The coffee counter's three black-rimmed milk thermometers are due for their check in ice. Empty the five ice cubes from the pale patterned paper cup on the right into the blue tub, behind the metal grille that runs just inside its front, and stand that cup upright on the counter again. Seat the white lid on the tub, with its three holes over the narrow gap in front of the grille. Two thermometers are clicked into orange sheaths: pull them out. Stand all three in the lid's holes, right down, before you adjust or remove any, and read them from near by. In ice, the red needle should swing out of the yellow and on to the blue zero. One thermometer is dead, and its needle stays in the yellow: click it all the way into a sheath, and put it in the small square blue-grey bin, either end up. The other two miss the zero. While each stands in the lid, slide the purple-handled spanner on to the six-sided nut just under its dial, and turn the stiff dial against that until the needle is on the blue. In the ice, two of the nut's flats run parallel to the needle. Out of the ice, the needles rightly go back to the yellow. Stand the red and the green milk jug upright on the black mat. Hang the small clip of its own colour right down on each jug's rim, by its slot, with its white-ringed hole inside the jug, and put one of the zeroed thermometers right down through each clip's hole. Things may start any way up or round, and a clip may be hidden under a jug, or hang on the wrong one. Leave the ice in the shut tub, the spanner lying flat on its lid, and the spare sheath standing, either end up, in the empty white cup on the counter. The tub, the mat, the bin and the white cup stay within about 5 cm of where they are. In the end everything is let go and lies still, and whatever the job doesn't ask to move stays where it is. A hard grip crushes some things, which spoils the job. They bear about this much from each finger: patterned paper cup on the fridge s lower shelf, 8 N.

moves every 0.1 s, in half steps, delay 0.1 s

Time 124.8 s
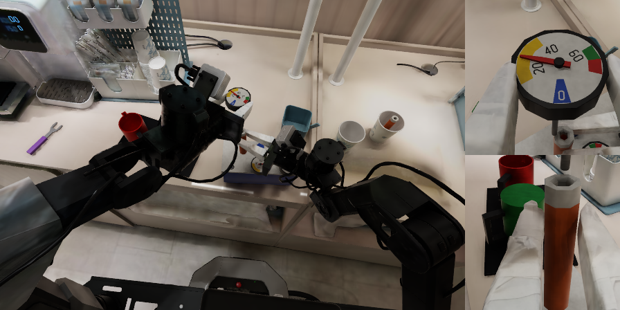C563 R505636331413501550549497587018 L505605333552534579584495447050

L496492500
L498492500
L500496498
hold
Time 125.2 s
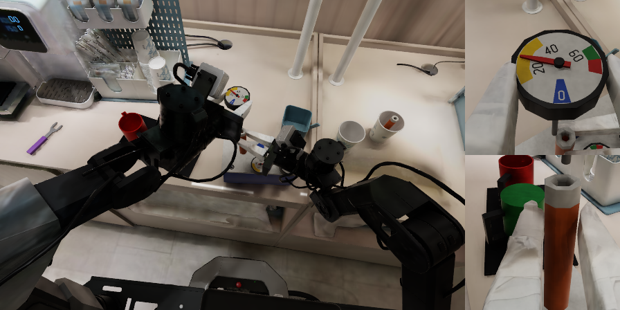C563 R505636331413501550549497587018 L504604333551534579585495447050

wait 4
L504502498
L508506495500498498490
L509510493
L511514491
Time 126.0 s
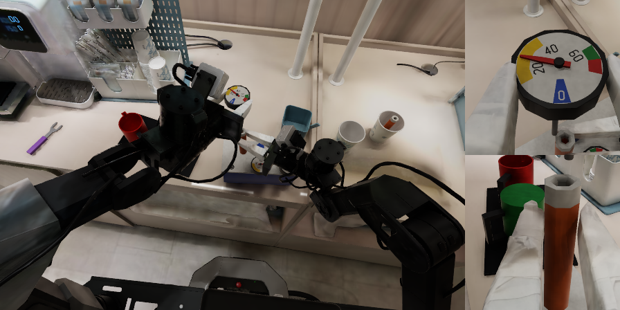C563 R505636331413501550549497587018 L505604332551532580585495448050

L509514493
L510514495
L508512497
L506508497
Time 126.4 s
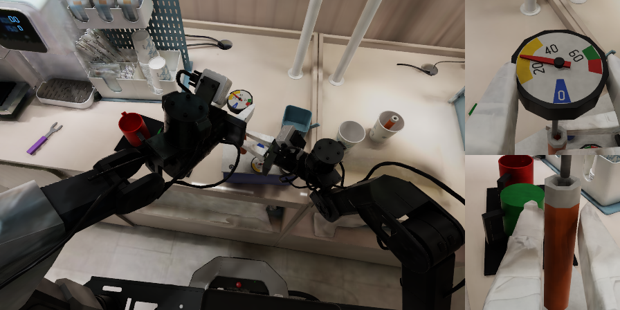C563 R505636331413501550549497587018 L506605331551532580585494447050

L504512500
L504518500
L504520500
L500516502
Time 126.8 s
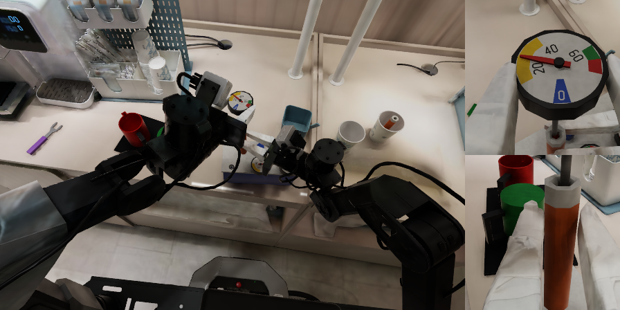C563 R505636331413502550550497587018 L506606331551532580585494447050

L498514502
L498510500
L501508494
L506510495
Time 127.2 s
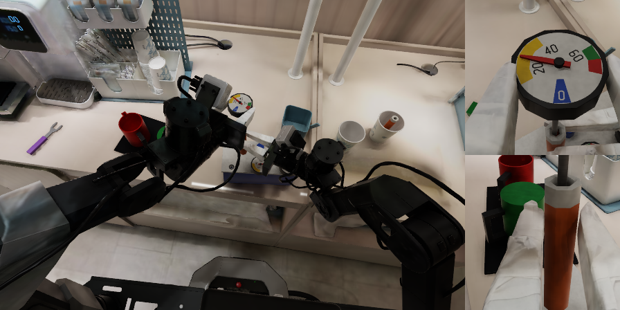C563 R505636331413502550549498587018 L506607331551532580585494447050

L508510497
L510508501
L511508505
L507510507
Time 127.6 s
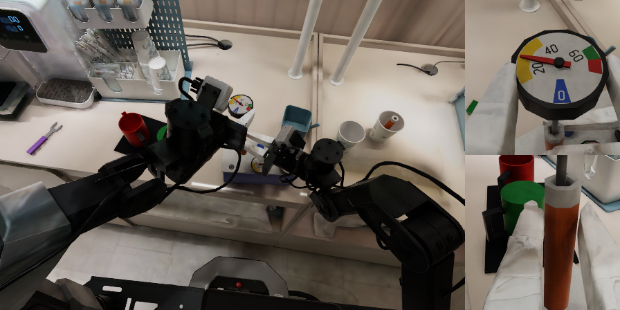C563 R505636331413502550549498587018 L506608331551532580585495448050

L503512508500502500490
L499512506
L496510502
L498514498
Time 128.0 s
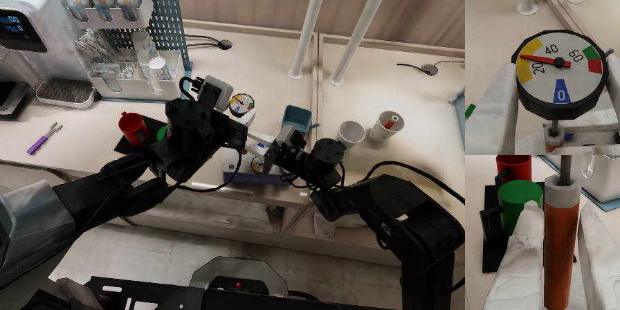C563 R505636331413502550550498587018 L507608331552531579584494447050

L502516496
L504520498
L502522500
L502518500
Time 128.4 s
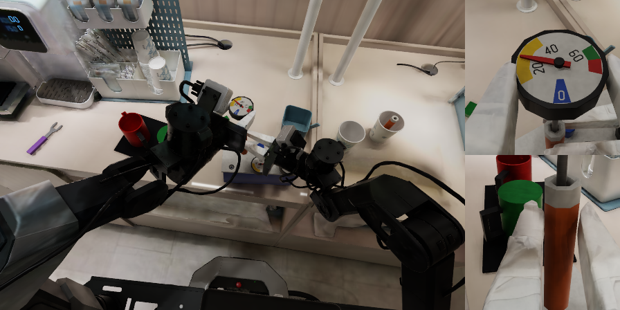C563 R505636331413502550550498587018 L506610331552531579584494447050

L502518500
L502520502
L504518502
L502514502
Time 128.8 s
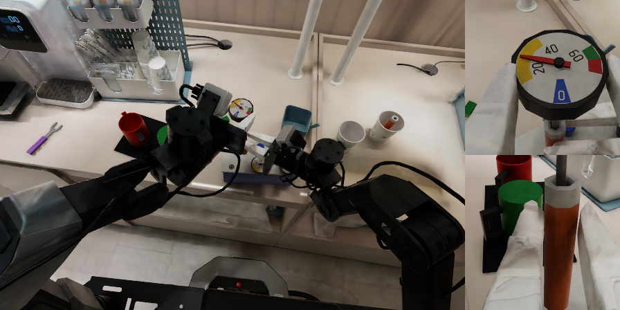C563 R505636331413502550550498587018 L506611331552531579584494447050

L502510500
L502508500
L502508502
L502506502
L502506500
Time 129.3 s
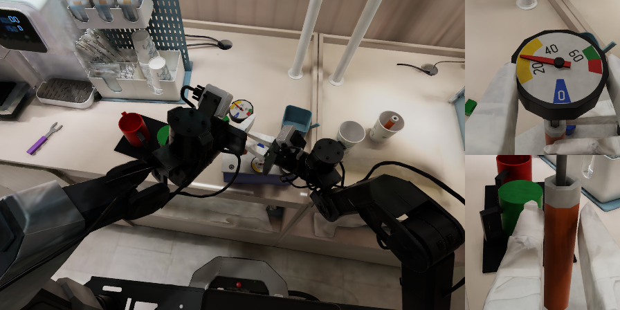C563 R505636331413502550550498587018 L507613331552531579584494447050

L500506500
hold
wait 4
L500506500
L502512500
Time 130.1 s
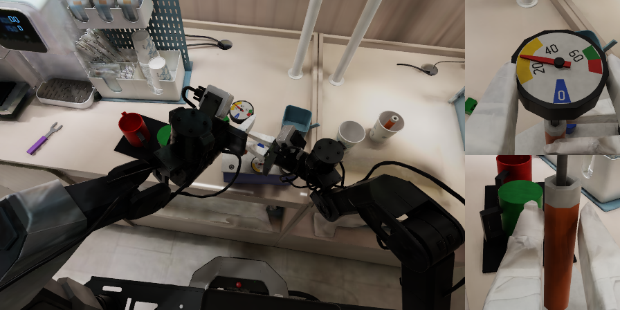C563 R505636331413502550550498587018 L507613331552531579585494447050

L502512500498498500490
L500514500
L502514498
L502512498
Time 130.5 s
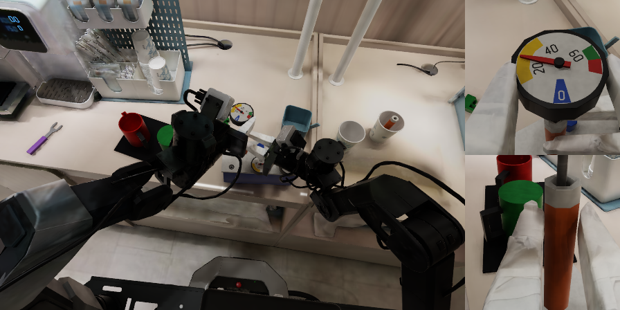C563 R505636331413502550550498587018 L507616331551532580585494448050

L502514500
L502516500
L502514500
L502512498
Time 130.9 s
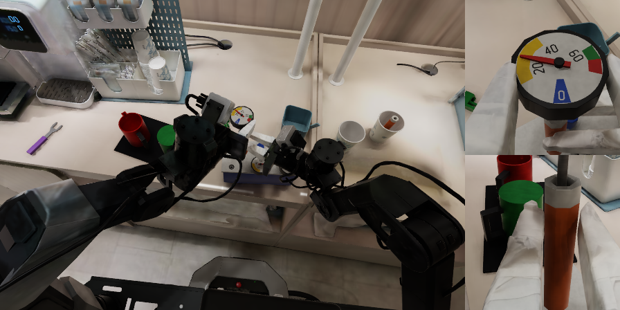C563 R505636331413502550550498587018 L507619331551532580585494448050

L500512498
L502512498
L502514500
L502516500
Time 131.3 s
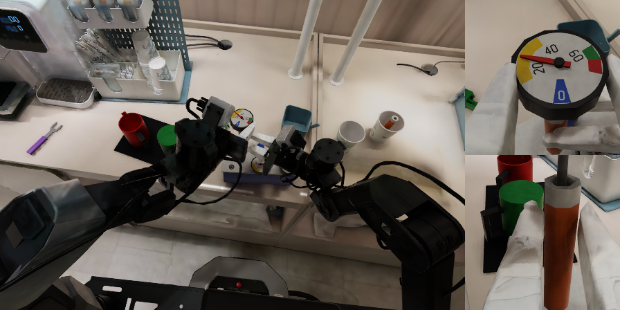C563 R505636331413502550550498587018 L507621331551532580585494448050

L502514498
L502512498
L502514498
L502514498
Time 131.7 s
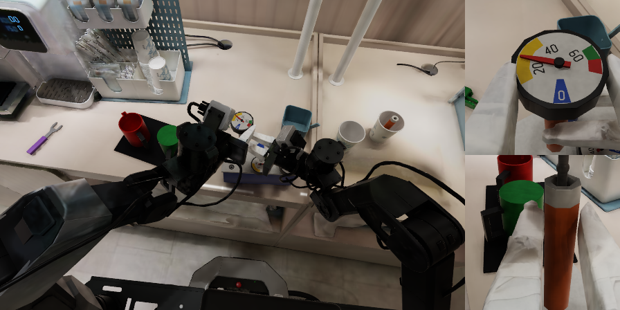C563 R505636331413502550550498587018 L507623331551532580585494448050

L502514498
L502514498
L502514500
L502516498
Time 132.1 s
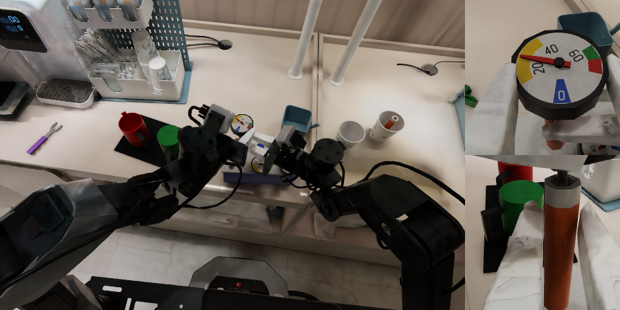C563 R505636331413502550550498587018 L507626331551532580585494448050

L502516498
L502518498
L502522498
L502524498
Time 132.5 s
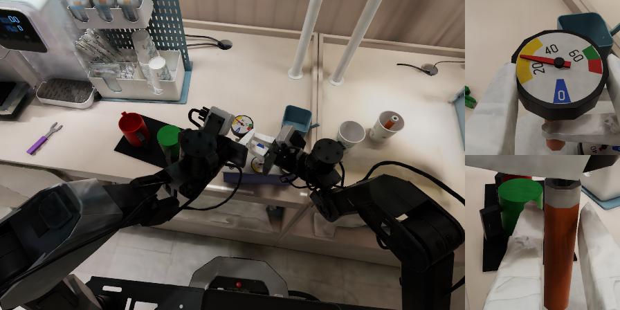C563 R505637331414503550550498587018 L507626331551530580585494448050

R498496498 L502526498
R498494498 L502530498
R498492498 L502534498496502504490
R498494498 L502534496496502504490
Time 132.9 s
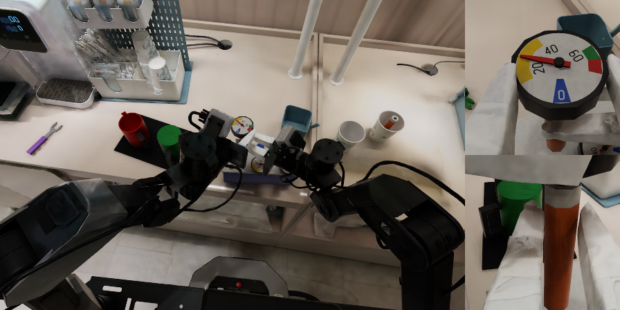C563 R505638332414503550550498586018 L508628331552529581585493448050

R498494498 L500532496496502504490
R498494498 L500538498495502507490
R498494498 L500540498493502507490
R500494498 L502544496493502507490
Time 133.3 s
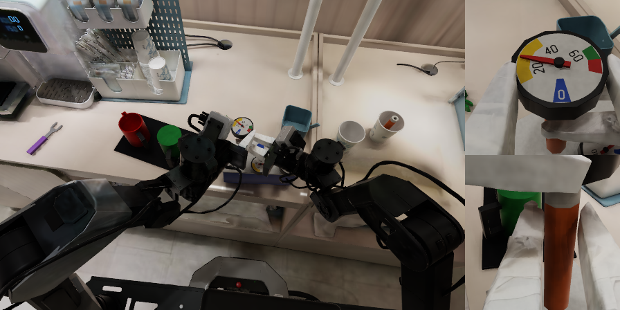C563 R506638332414503551551499586018 L508628331552527581585493448050

R498492498 L502550496493502509490
R498492498 L500552496493500509490
R498490498 L500554496491500509490
R498490498 L501560494489502511490
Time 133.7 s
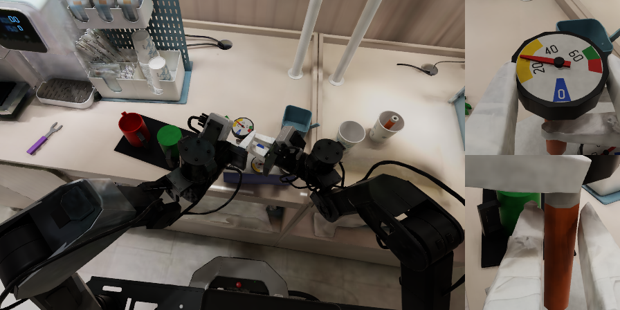C563 R506638332414504551551499586018 L508629331552525582585492448050

R498490498 L501562494489502511490
R498490498 L499566494489502511490
R498490496 L500500500500500500490
R498490496
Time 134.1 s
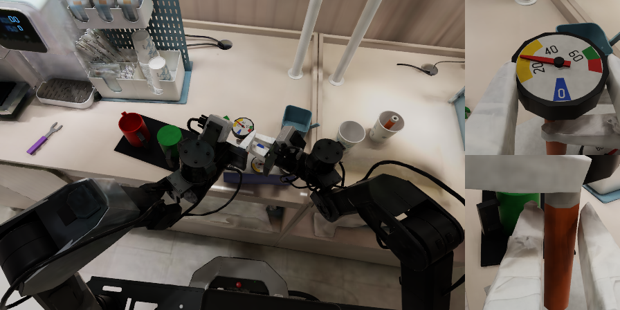C563 R506638332414504551551499586018 L508629332553523582585492448050

R498492498 L500508500
R496506498 L500520498
R498510498 L500516498496500504490
R498508498 L500508500
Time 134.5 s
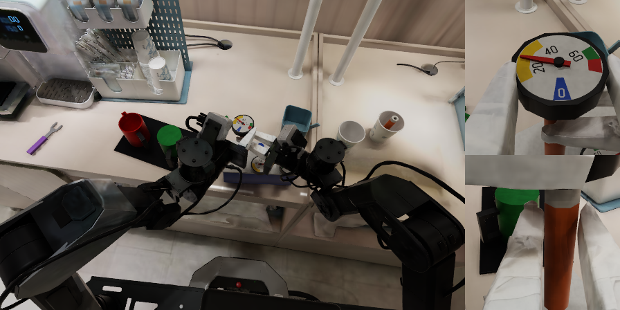C563 R506636332414502551551497586018 L508626332553521582585492448050

R498508498 L500502500
R498508498 L500496500
R500510500
R500510500
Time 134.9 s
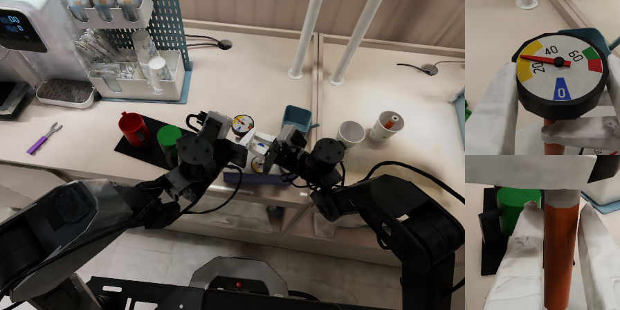C563 R505636332414501550550498586018 L508626332552523582585492448050

R502510500
R502510500
R500508500
R500508500
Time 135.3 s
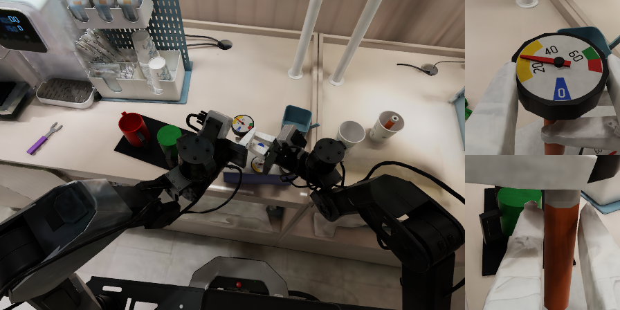C563 R505636332414501550550498586018 L508626331552524582585492448050

R500508500
R502506500
R502506500
R500504502
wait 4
L500498500500500498516
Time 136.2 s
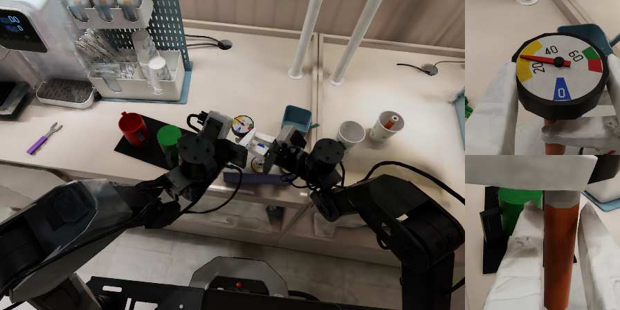C563 R505636331414502550550498586018 L508627331552525582585493448050

L500498500500500498516
L500498500500500500514
R509500509
R509500509
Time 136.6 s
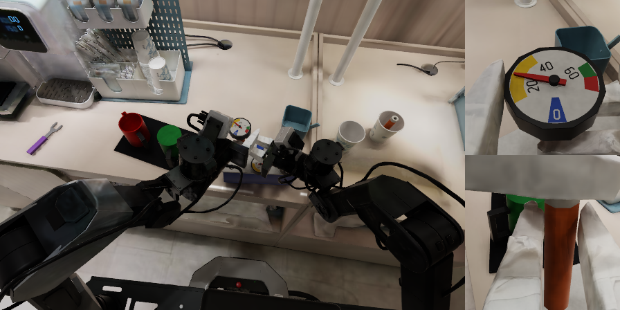C563 R504637330413502548548498587018 L508626332552524582585492448065

R507500505
R504500504
R502498502 L486492481
L474486465
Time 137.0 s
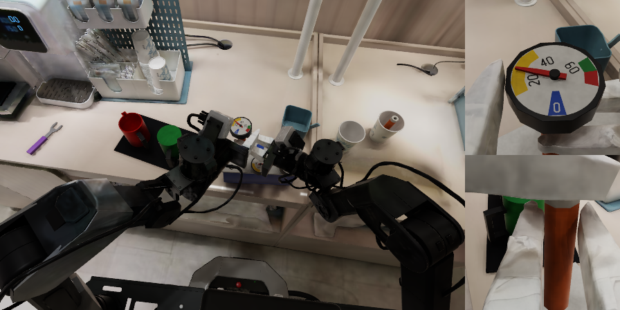C563 R504637331413502549549498587018 L507627331552525582585492448065

L469462455
L469446453
R524492520500510500490 L481460470
R544484539498520500490 L493482487
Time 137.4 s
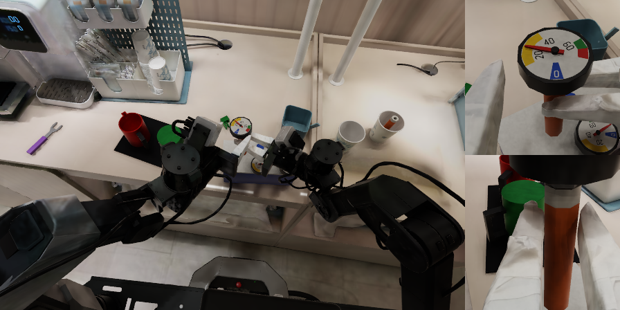C563 R506636332414502551551498586018 L502618323552523582585492448065

R558478550498524498490
R535482530500514500490 L502504498
R533486531500514500490 L477516511496492500530
R545492541498520498490 L452530521492484503530
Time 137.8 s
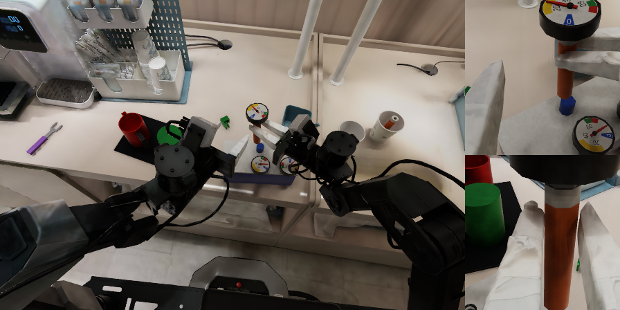C563 R515634340422504562562499578018 L501619323552524582585492449078

R551488547498524498490 L435538529490478503517
R535488530500516500490 L458522521494486503500
R531496529498514500490 L460524518496486502500
R542504540496518498490 L448532524494482503500
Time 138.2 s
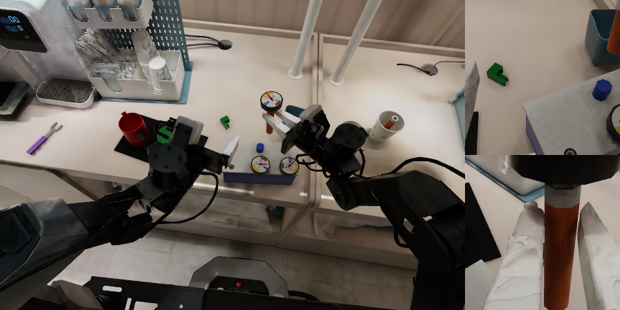C563 R523633347431505572572499570018 L492625327543529586590491458094

R552506549496522498490 L437542529490478505500
R558510552498526498490 L435544529490478505500
R555514548498524498490 L435542527490478503500
R551518547496522498490 L435542527490478503500
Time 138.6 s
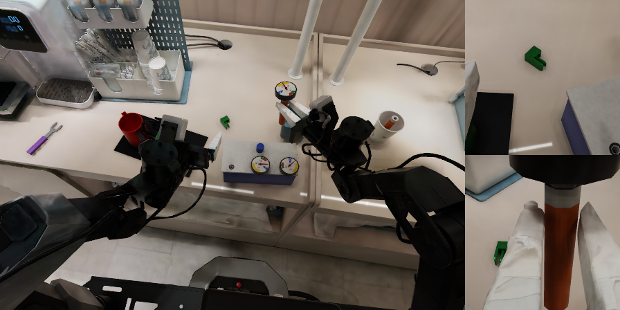C563 R533634356443508582582499557018 L481632332530534589595491471094

R551522547496522498490 L435540529490478505500
R549526545496522500490 L435540529490478505500
R547530545496522500490 L435540527492478503500
R534540535494514497490 L435540527492478503500
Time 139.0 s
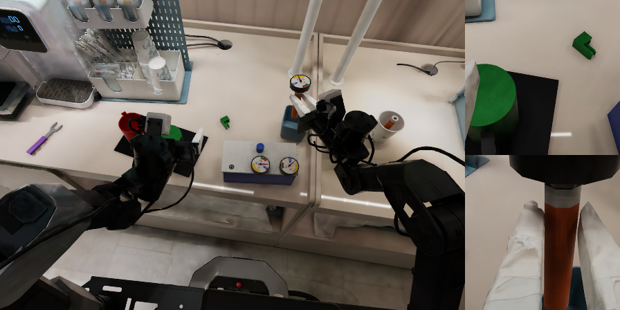C563 R545639366459511591591500541018 L468640338515541590599492488094

R519546526491508495490 L435540529490478503500
R512548521491508495490 L437538529490478503500
R504558518489504495490 L460522518494486503500
R496570515485500494490 L485508508
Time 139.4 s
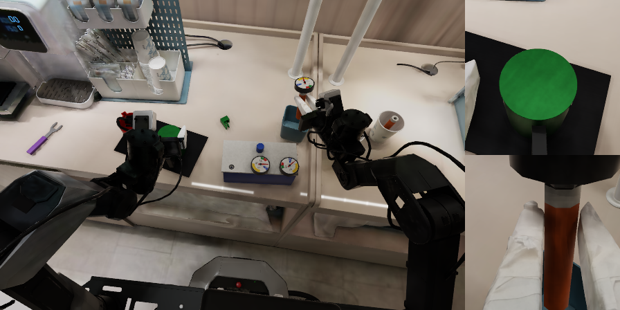C563 R548648370464517592593500536018 L457647342502546589600494501094

R495550509489500495490 L496498502
R495544507490500497490
R493542509489498495490
R493546509489498495490
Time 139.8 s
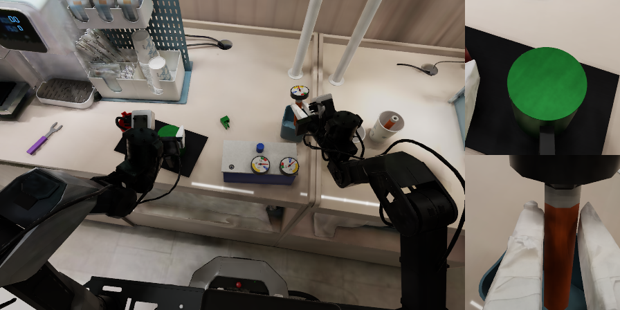C563 R548657371465525590593500536018 L457647342502546589600494501094

R493546507489498495490
R494528505492500497490
R496508502
R496494502502500500519
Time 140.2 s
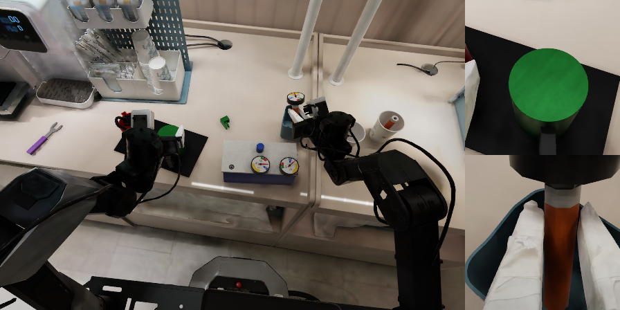C563 R547665372466533588593500536018 L456647342502546589600494501094

R496494500502498500519
R498496500502498502514
hold
R498504498
